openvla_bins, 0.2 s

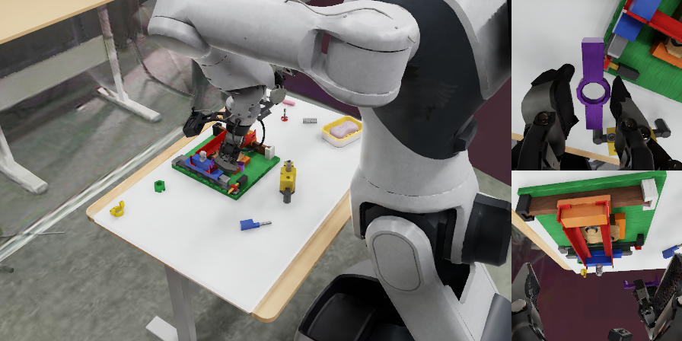R 16 -210 1377, -25 89 37, 73 43 -53, 108. L -72 -21 1210, -25 71 66, 20 -63 75, 30. Camera 883, 0 -77 -64

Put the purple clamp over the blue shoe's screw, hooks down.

128 128 128 128 128 128 230 120 119 132 127 139 137 0
